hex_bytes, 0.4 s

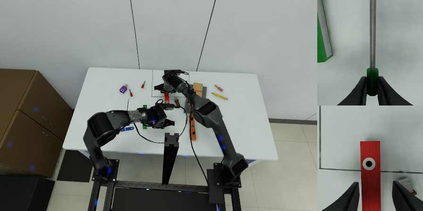R 48 938 633, -1 96 26, 100 0 4, 40. L -7 926 397, 2 99 12, 100 -1 -9, 13. Camera 1016, -1 87 49, 100 1 0

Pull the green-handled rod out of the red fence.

7FF7FF7B780080080096F94E56A80C8027DD8E8FFF
